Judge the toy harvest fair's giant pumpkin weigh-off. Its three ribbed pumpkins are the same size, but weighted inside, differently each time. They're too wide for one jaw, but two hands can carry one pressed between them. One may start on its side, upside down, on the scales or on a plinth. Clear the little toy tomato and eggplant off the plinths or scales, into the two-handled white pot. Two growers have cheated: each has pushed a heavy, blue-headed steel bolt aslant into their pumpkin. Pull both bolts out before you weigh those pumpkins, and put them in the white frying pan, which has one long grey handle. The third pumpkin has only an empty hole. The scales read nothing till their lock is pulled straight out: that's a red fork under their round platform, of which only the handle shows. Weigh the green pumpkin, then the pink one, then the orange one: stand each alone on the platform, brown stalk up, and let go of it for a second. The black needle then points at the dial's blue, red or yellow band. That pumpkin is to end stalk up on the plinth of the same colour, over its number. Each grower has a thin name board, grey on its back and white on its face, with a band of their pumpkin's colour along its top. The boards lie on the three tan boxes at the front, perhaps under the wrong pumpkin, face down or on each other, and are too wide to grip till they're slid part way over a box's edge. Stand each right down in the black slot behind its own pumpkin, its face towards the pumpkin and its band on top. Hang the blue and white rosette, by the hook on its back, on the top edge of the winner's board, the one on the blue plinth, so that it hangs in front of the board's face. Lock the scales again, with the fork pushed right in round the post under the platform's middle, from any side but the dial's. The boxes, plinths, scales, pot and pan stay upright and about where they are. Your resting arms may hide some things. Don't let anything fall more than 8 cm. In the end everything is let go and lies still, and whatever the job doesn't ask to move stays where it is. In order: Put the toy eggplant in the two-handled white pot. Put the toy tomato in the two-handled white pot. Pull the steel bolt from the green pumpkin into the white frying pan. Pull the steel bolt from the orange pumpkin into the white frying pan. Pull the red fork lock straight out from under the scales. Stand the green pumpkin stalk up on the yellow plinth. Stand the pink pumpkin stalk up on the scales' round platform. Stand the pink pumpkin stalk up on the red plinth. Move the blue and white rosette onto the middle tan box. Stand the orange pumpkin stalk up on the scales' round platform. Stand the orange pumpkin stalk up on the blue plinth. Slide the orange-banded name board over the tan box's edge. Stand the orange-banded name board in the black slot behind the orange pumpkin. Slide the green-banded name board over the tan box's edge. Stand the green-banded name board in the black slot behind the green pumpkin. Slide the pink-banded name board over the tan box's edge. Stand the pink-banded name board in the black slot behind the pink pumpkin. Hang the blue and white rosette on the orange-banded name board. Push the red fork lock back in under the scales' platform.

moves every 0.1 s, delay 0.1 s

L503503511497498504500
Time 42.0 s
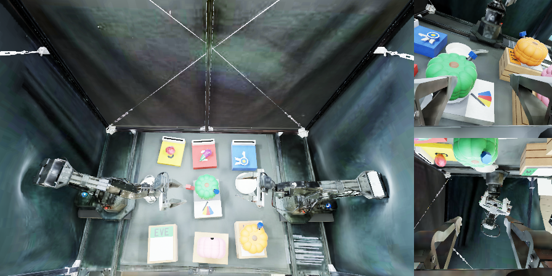C564 R533739306405528512489505401064 L478754301595530505487527595065

L506507523494496508500
L512509543492491513500
L515511554492488516500
L516513558492488517500
L512507541495490512500
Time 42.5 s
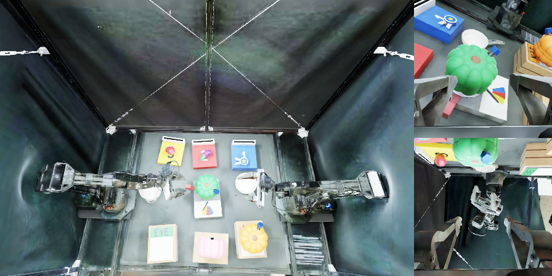C564 R533739306405528512489505401064 L481759315588547510472534590065

L513508544496489514500
L516511551499487518500
L516515564500485521500
L515514564502484521500
L515513560502484519500
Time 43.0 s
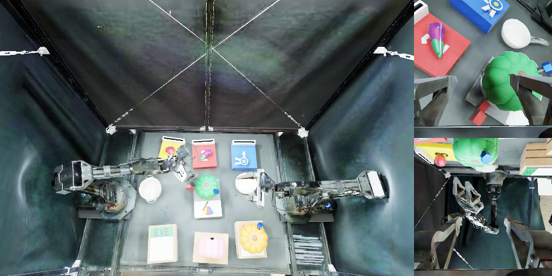C564 R533739306405528512489505401064 L486767336568570521445530578065

L513513551504485518500
L512513545504485516500
L509510535505488513500
L507508527505490511500
L504504517504494507500
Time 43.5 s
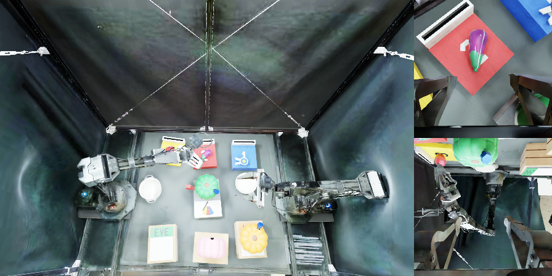C564 R533739306405528512489505401064 L490776354540584536423510563065

L503502509502498504500
L503501504
L503501502501500500500
L504501502501500500500
L503502502500500501500
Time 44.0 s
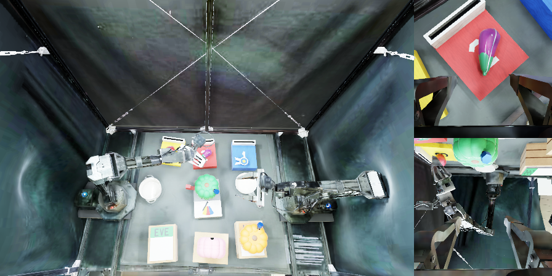C564 R533739306405528512489505401064 L490781357532587538421503561065

L503498501
L504494501
L504491502
L504491502
L504491502
L504491502
L504491502
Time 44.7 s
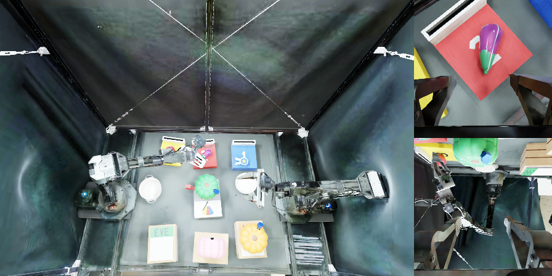C564 R533739306405528512489505401064 L490783357531588537420502560065

L503493501
L502493501
L502494501
L502494501
L501494501
L501494501
L501494501
L502494501
L501494501
L501495501
L501495501
L501495501
L500496500
L500496500
L500498500
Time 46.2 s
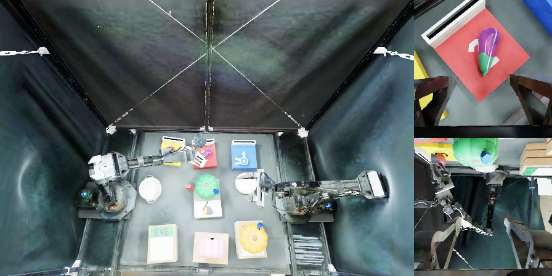C564 R533739306405528512489505401064 L491782357531587538420503561065

L500498500
hold
L500498500
L506502506
L512506511
L517515517
L519522521
L517525521
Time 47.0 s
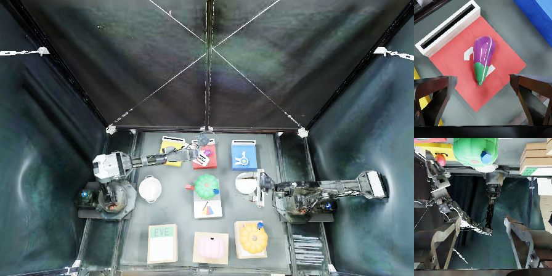C564 R533739306405528512489505401064 L496783360533586538421503561065

L514526519
L510523516
L508521513
L505518512
L504516509
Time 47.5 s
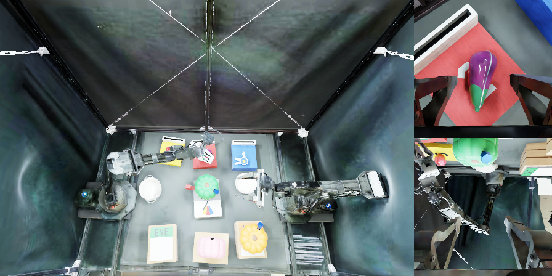C564 R533739306405528512489505401064 L501792366533587538421503561065

L502510508500500501460
L500507506500500501460
L499504504500499501474
L498504504500499501491
L498503504500499500492
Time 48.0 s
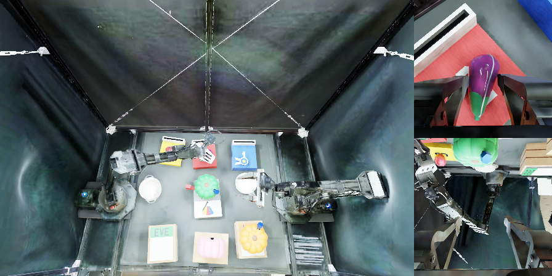C564 R533739306405528512489505401064 L503795367532587538422502562034

L498504503499499500492
L497504503499499500492
L497497503
L497490503
L497480504
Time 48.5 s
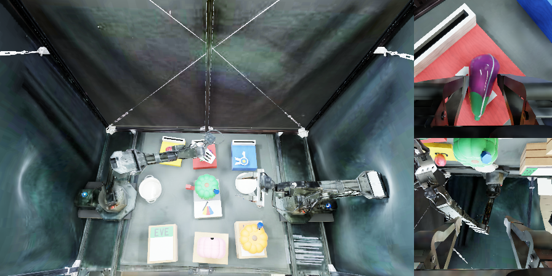C564 R533739306405528512489505401064 L503795367532587537422502562033

L498470504
L499468505
L499470504
L500479504
L500488504
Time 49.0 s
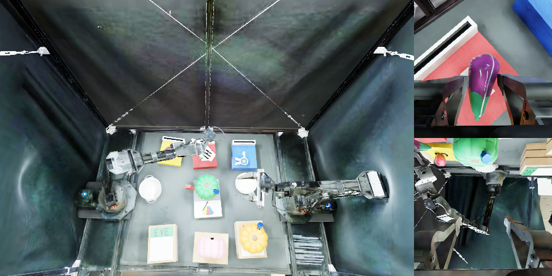C564 R533739306405528512489505401064 L502786367532587537422502562033

L500493504
L499494503
L499494503
L499494503
L499495504
L499495503
L499495503
L499495503
L499495504
L499495503
L499496504
L499496503
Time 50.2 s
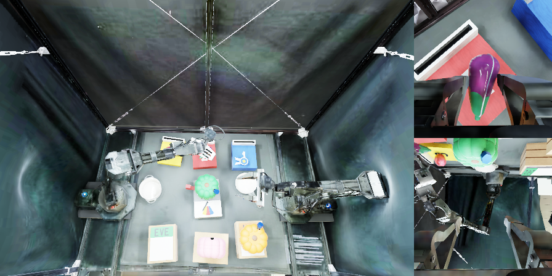C564 R533739306405528512489505401064 L502784367532587537421502562033

L499496503
L499496503
L499496503
L499497503
L499497502
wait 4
L487497492500489501490
L473496485500479501490
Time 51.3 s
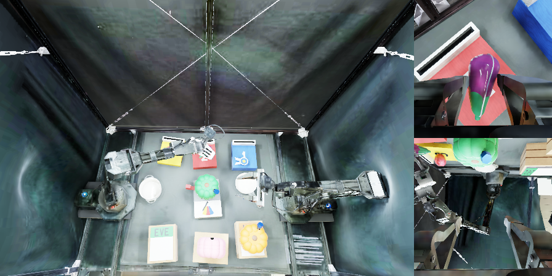C564 R533739306405528512489505401064 L502783368531587538420503559033

L454496472501473502490
L443498462501471503490
L434499458501471503490
L429501459500471504490
L427503459500471504490
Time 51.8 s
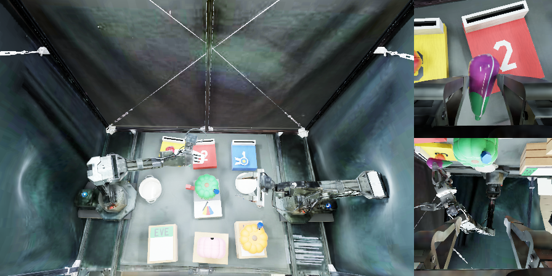C564 R533739306405528512489505401064 L481779355513587548402505518033

L426504459500471505490
L427505459500472506490
L426506459500472506490
L429509460500472506490
L431510462500472506490
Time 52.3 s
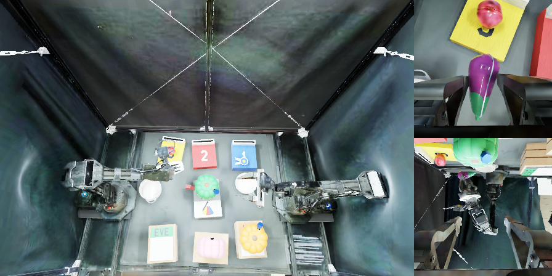C564 R533739306405528512489505401064 L451777338490587548404504471033

L438513466500473506490
L442516470499474507490
L454524477499479507490
L464531483500482507490
L476538490500489507490
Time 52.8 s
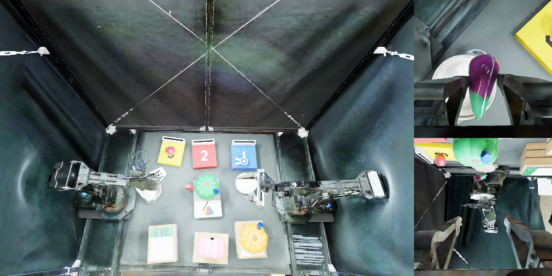C564 R533739306405528512489505401064 L430781325472588538423503436033

L484541494500494506490
L488537497500498506490
L489532498500499506490
L490522499501500506490
L490514500501500506490
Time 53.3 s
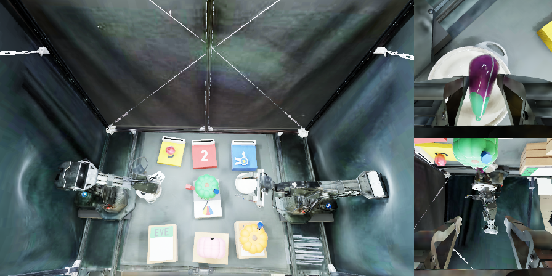C564 R533739306405528512489505401064 L427793323469588535428502430033

L489509500501500506490
L489507500501500506490
L489507500501500506490
L489507499501500506490
L489507499501500506490
L489507499501500506490
L488507500501500506490
L488507500501500506490
L489507500501500506490
L490507500501500506490
L490507499500500506504
L489507499500500506490
L489507499501500506493
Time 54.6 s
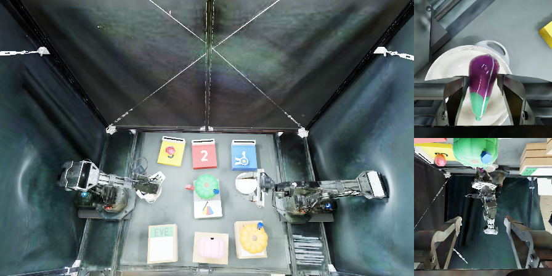C564 R533739306405528512489505401064 L427795323469588535428503430033

L490507499501500506493
L490506499501500506493
L490506500501500506490
L490506500501500506490
L489507500500500506490
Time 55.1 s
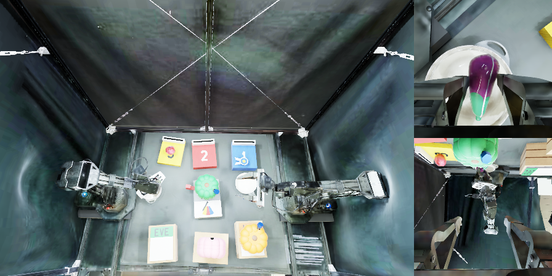C564 R533739306405528512489505401064 L427795323469588535429503430033

L489507500500500506504
L490506499501500506500
L490506499501500506490
L490506499501500506490
L490506500500500506490
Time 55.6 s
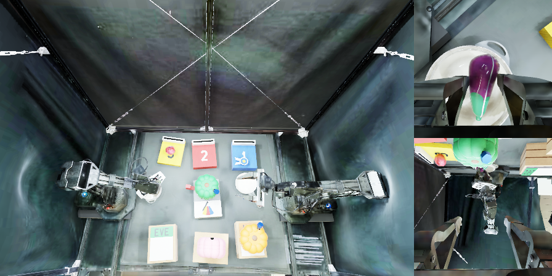C564 R533739306405528512489505401064 L427795323468588535429503430033

L490507499500500506514
L490507499501500506511
L490506500501500506507
L490506500501500506500
L491493498501500506500
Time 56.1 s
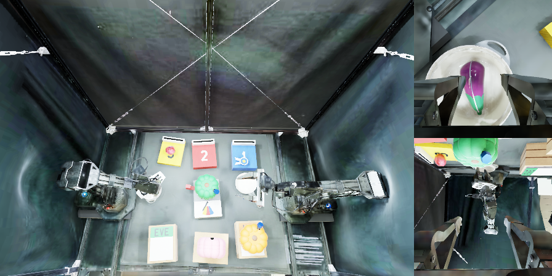C564 R533739306405528512489505401064 L427795323468588535429502430043

L493480496500500506500
L500470502500505505500
L506468508501509505500
L516478525501518504506
L523489540501526504506
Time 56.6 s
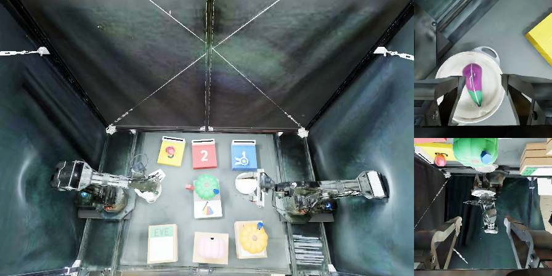C564 R533739306405528512489505401064 L429783325471588538423501437044

L528500554502531504510
L532506559502533504507
L531509555502531504509
L528510550501529503506
L522510540501523503508
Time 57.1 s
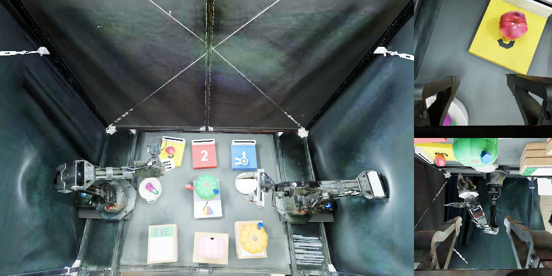C564 R533739306405528512489505401064 L443781347491587549402501481058

L518511533500518503505
L509510518500510503500
L503510508500504503500
L500509501500501503500
L499509500499501503500
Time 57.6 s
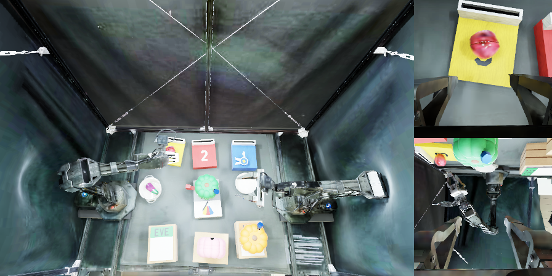C564 R533739306405528512489505401064 L449781357502586550400502500064

L498509500499501504500
L498509500499500504500
L497509500499500503500
L498509500499500503500
L497509500499500504500
L496510499499500504500
L497509499499500503500
L496509500499500503500
L497509499499500503500
L496509499499500504500
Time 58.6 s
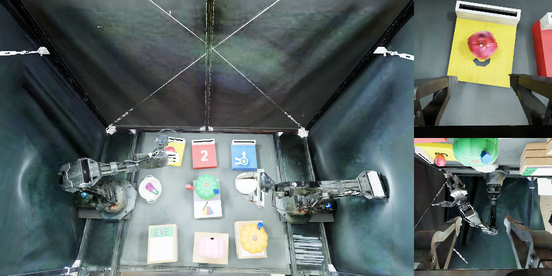C564 R533739306405528512489505401064 L450781357503586551400502501064

L496509499499500504500
L496509499499500504500
L496510499499500504500
L496509499499500504500
L496510499499500504500
L497509499499500503500
L497509499499500503500
L496510499499500504500
L496509499499499504500
L496510499499499504500
L497509499499500503500
L497509499499500503500
L497509499499500503500
L497509499499500504500
L497509499499500503500
L496509499499500504500
L496510499499500504500
L496510499499500504500
L497509499499500503500
L497509499499500503500
L496514507499500504500
L495520515499499505500
L495527523498499505500
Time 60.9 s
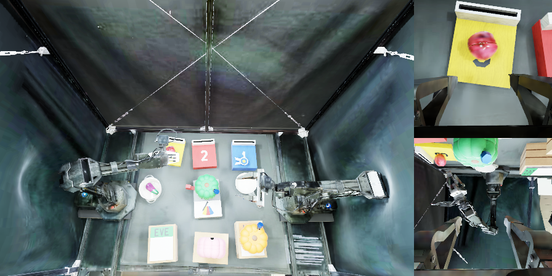C564 R533739306405528512489505401064 L449782358502586550400502501064

L496531527498500505500
L496533525498500504500
L496533522499500504500
L497531517499500504500
L497529513499500504500
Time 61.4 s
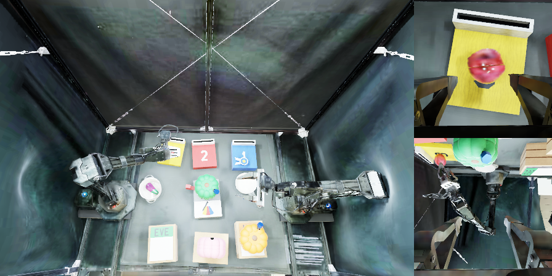C564 R533739306405528512489505401064 L449792369500587550400499501064

L496526509499500503500
L496523507
L495518503498500503480
L495514500498499503480
L495511499498499503488
